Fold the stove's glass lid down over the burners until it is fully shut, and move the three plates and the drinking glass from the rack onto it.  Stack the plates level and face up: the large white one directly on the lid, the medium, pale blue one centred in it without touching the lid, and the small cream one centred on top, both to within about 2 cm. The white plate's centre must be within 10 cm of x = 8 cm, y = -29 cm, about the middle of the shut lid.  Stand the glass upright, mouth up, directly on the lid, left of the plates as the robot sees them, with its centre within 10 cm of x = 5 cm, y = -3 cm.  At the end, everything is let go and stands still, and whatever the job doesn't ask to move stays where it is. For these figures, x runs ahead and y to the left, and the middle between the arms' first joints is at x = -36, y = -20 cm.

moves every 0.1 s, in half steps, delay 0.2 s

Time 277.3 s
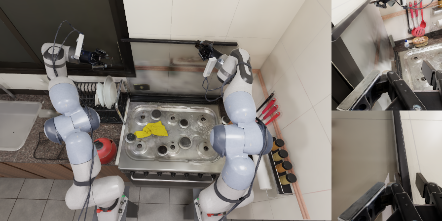C559 R548670472431492572504400493029e572653310 L425686445597525503497524403045e402675335

R501496518496502502495
R501496518496502502491
R501496518496502502495
R501494516496502500480
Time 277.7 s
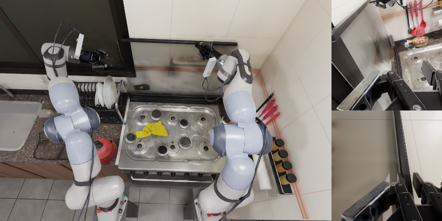C559 R548670472431492572504400494020e572654310 L425686445597525503497524403045e402675335

R501494514496502500483
R501494512496502500483
R501494510496502500483
R501494492500502500490
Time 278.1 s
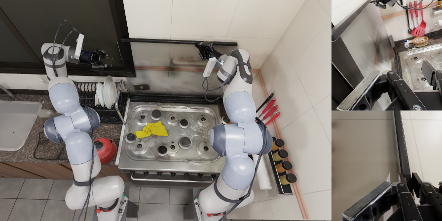C559 R548670472431492572504400494016e572653310 L424686445597525503497524403045e402675335

R500494474504502500490
R500494448510502501490
R500494420514502501490
R497494394518502501490
R497496370518500501490
R498496348518496501490
R497500334518494501490
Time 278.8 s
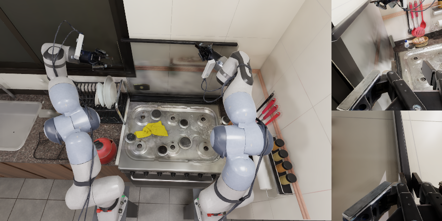C559 R548670469433487573504401486016e572652307 L424686445597525503497524403045e402675335

R496502328520494500490
R496506328520496500490
R496510328520496500490
R496514330520496500490
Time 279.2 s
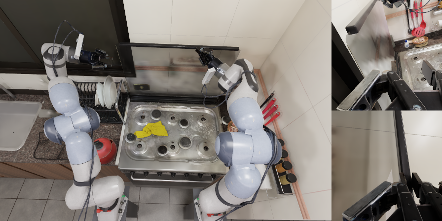C559 R548670456433481571503403477016e574647298 L424686445597525503497524403045e402675335

R497518334518496501490
R497520340518496501490
R497518358514496501490
R498516376510496501490
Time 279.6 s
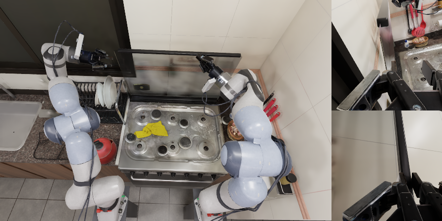C559 R547671443432475569502405468016e577644288 L424686445597525503497524403045e402675335

R498514400506496502490
R499510416
R500508428
R499508432
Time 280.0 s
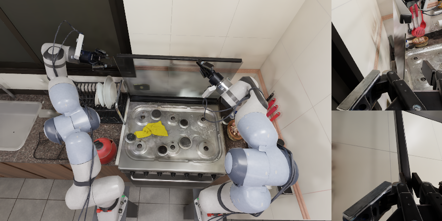C559 R547672436432472568502407464016e578643282 L424686445597525503497524403045e402675335

R499508434
R499508434
R499508434
R499508434
R499508434 L514504501
R499508434 L528508502
R499508434 L545512504
R499508434 L555514506
R499508434 L548514504
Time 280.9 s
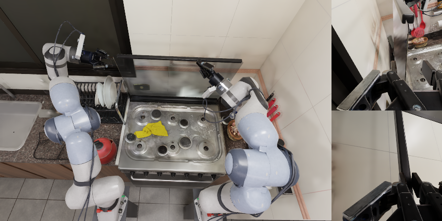C559 R547672436432472568502407464016e578643282 L427686445597525503497523403045e404674335

R499508434 L538514501
R499508434 L520512498502498502460
R499508434 L506510498502498504460
R499508434 L498508496502498504460
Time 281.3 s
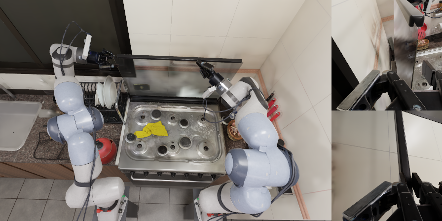C559 R547672436432472568502407464016e578643282 L435687446597524503497523403045e407672334

R499508434 L496506498504498504469
R499508434 L496506498504500504484
R499508434 L498508498504500504494
R499508434500496504532 L497510488506500504494
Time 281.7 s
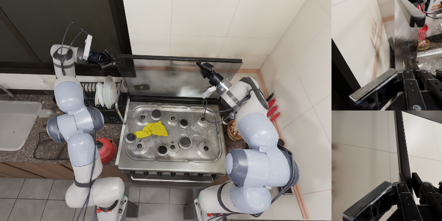C559 R547672436432472568502407464016e578643282 L435687446597524503498522403006e408671333

R499508434500496504532 L496510476508500503494
R514510421500496504532 L495512466510500501494
R527510414500498502522 L496514454510502501494
R535476415500498500509 L495516442510506501493
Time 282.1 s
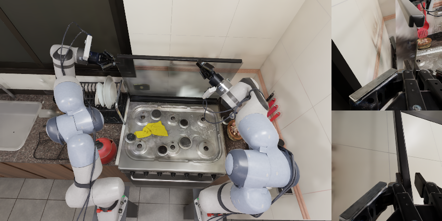C559 R548672433432471567503407463039e579643280 L435687446597524506500525403007e409669331

R536444419 L495518434510506501493
R528428429501494484500 L495524412516508501493
R523428440502494472500 L495530392520508500493
R519448456506494453500 L493542364526508500493
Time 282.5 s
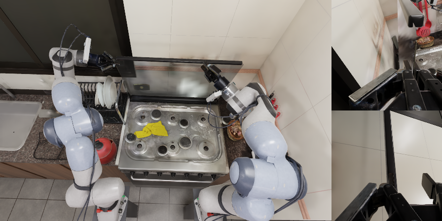C559 R554665425432469566502408460048e580642271 L435688442597524508500530405008e410663325

R514466473509496441500 L493552342530508500493
R511484487514496427500 L492564326532510499493
R508494497517496416500 L493574318532512501493
R506500504523496410500 L493586320533518505493
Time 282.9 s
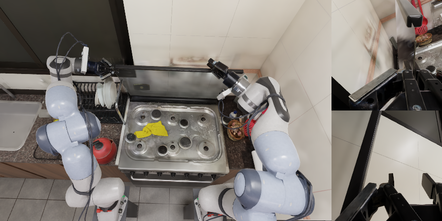C559 R557656419424484563479414453048e581642264 L434692426597523508497544410007e412654313

R506502505525496408500 L492592326531520508494
R509510507523494412500 L493600334527524512494
R513514513527494414500 L492610332526530518494
R515526517522490422500 L493620336526532520493
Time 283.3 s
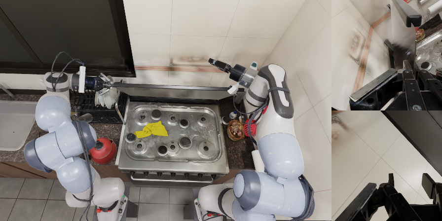C559 R558655417421512559447438442048e581642263 L434701405597524507491559420007e414647299

R515542517518488428500 L492622348528530522492
R516564519513484435500 L493624364528528524491
R516582521509482439500 L492624376530526528490
R514600521502478448500 L493626386528524530489
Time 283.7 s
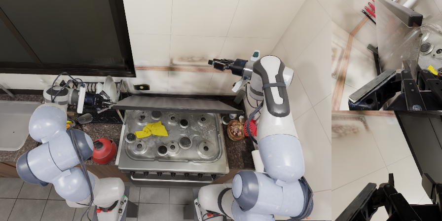C559 R559656418426534558433468432048e580642264 L433717382595531497475569432011e415644288

R512614519496474454500 L491630392528522530488
R511628513491468463500 L492634402529520532486
R513638509487466469500 L493634408531518532485
R514642501486464471500 L493634418531516532484
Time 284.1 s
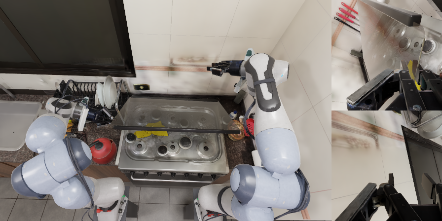C559 R560670419429550550436485424048e579642270 L432735365590543492459574447016e416643280

R518644495486464471500 L492632426529514534483
R517638483488462471500 L493630436529512534482
R516632473488460473500 L493630442527512534481
R517626461490458473500 L494616452525510530480
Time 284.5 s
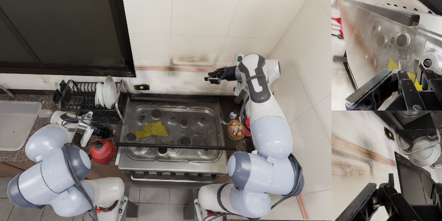C559 R561691419429562534449488415048e579643279 L431757352582557494445575464020e417642274

R518622450490458473500 L495604460520508528479
R519620440492456473500 L496584470516506523478
R517620432494456472500 L496570478515502517478
R516620426494454472500 L499558482513500513490
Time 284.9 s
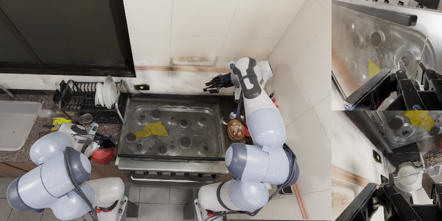C559 R562709413432571517467490406048e579644286 L430775345572569498432570477023e418642272

R516620420494454474500 L499554484511500511490
R510608425494458476500 L499546488507498507490
R506596431494462478500 L499540490502498506490
R504574446495472482500 L499534490
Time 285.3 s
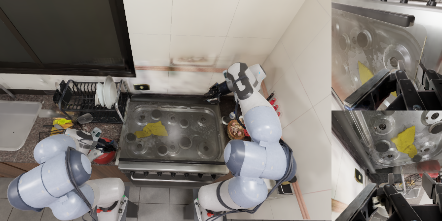C559 R565725404439579502487492401048e579645289 L430783343567574503427567485024e418642272

R502556456497478486500 L499534492498498502490
R504536470497486490500 L501530492
R506524479499492492500 L501524492
R507518483499494492500 L502520494494496500490
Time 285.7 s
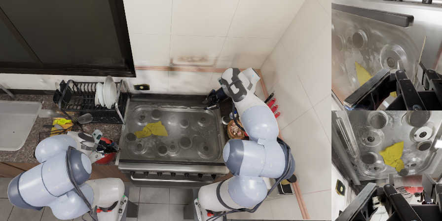C559 R564733398443582494498491400048e578645290 L430786343566575505426566487024e418642273

R507516485499496492500 L502518494494496498490
R507516485499496492500 L502516494494496498490
R505516486499496492500 L502516494494496498490
R503514488500496494500 L502516494494496498490
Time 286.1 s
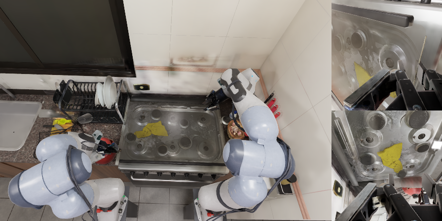C559 R565734398444582493499491400048e578645290 L430786342566575505426566487024e417642274

R499508490 L502516494494496498490
R500502494 L502516494494496498490
R502498496 L502516494494496498490
R504494498 L502516494494496498490
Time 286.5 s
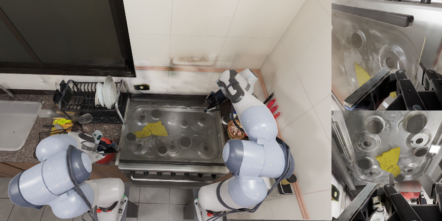C559 R565736397446584491500490400048e578645290 L430786342566575505426566487024e417642274

R504494498 L502516494494496498490
R502496498 L502516494494496498490
L502516494494496498490
L502516494494496498490
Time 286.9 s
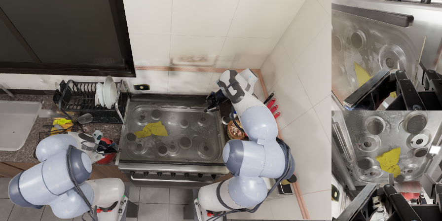C559 R566735397446584492500491400048e578645289 L430786342566575505426566487024e417642274

L502516494494496498490
L502516494494496498490
L502516494494496498490
L502516494494496498490
L502512496494496498520
L502510496492496499520
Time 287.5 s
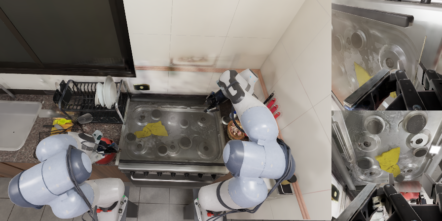C559 R565735396446584492500491400048e578645289 L430786342566575505426566487024e417642274

L490496495492496499520
L475482494492496499519
L455452510496494498506
L440422525498490498500
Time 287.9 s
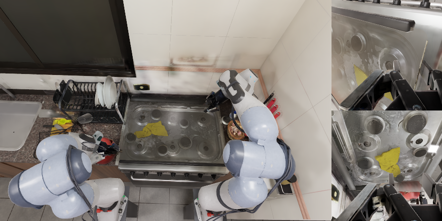C559 R565735396446584492500491400048e578645289 L430788339566575502425565488044e418642272

L430380548498486496500
L425352564500486496500
L420330577500486498500
L418320579498486498500
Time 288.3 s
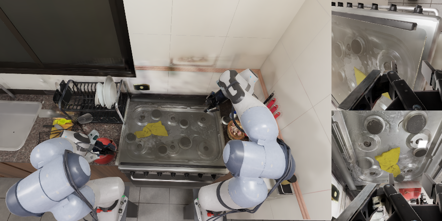C559 R565735396446584492500491400048e578645289 L423778341566575501425565489044e418643266

L419324591498490500500
L422334601496492502500
L431354610496494504500
L437372615496496506500
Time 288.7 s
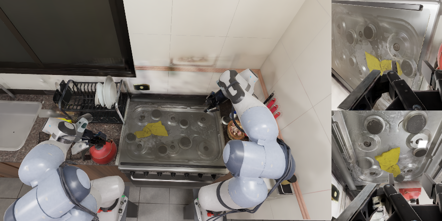C559 R565735396446584492500491400048e578645289 L413755351565575504425566491044e420643259

L446388629495500506500
L453400638495502508500
L456406656493504509495
L457408668495506508495
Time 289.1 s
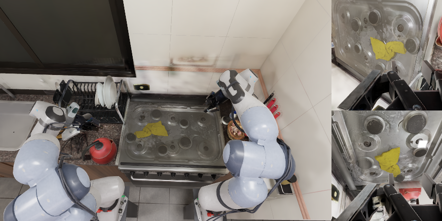C559 R565735396446584492500491400048e578645289 L406737365562578507422563495044e419643263

L460408678495506508494
L463408686497506508500
L469418687498504506500
L477426684498502504500
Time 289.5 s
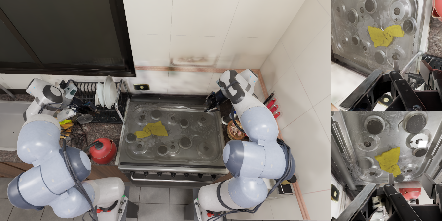C559 R565735396446584492500491400048e578645289 L400725386556582505417556501038e416643278

L485444688498500502500
L489458691
L497478685496498496500
L502496676496496494500
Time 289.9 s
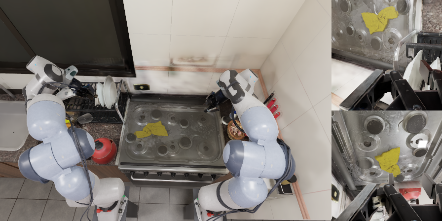C559 R565735396446584492500491400048e578645289 L397716408551586506414551505038e414647298

L506506652493496493500
L507506632493496491500
L504500600495494490500
L502494578497494490500
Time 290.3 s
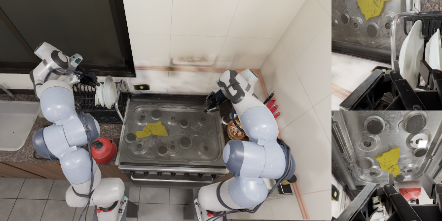C559 R565735396446584492500491400048e578645289 L397718428550586504414550506038e412655315

L504488552497494490500
L509482535497494490500
L510482527497492488500
L512484523497492488500
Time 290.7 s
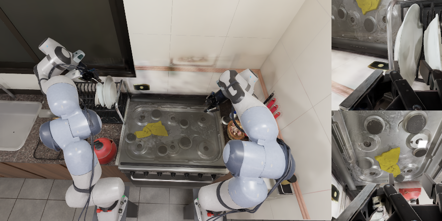C559 R565735396446584492500491400048e578645289 L396720435549587504413549507038e410661323

L514486521497492488500
L514488521495494488500
L510490521497496492500
L504490522
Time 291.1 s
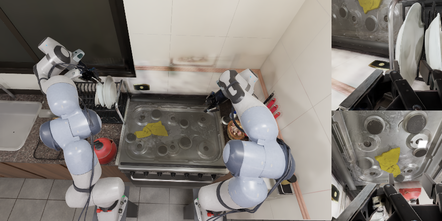C559 R565735396446584492500491400048e578645289 L397719435552585504415552504038e409662324

L501488518
L501486510
L500486502
L500490498
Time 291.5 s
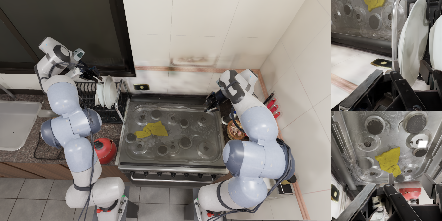C559 R565735396446584492500491400048e578645289 L397719438554584504416554503038e408664327

L500496496
L500500494
L500502494
L502502494
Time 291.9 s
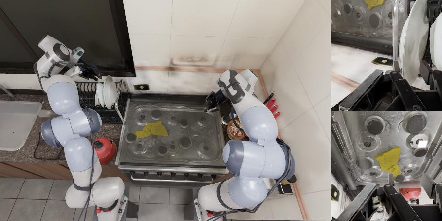C559 R565735396446584492500491400048e578645289 L397717439553585504415553503038e408665327

L502502494
L502502494
L502502494
L502502494
L502500496
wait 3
